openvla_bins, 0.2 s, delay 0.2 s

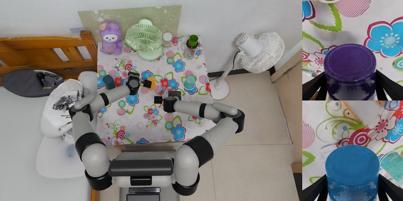R 142 6 1208, 21 5 98, 5 -100 4, 63. L -121 -98 1266, -18 15 97, -17 97 -19, 62. Camera 1237, -1 -34 -94

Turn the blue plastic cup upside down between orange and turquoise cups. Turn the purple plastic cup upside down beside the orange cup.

128 111 120 141 111 147 173 131 123 115 140 145 106 171
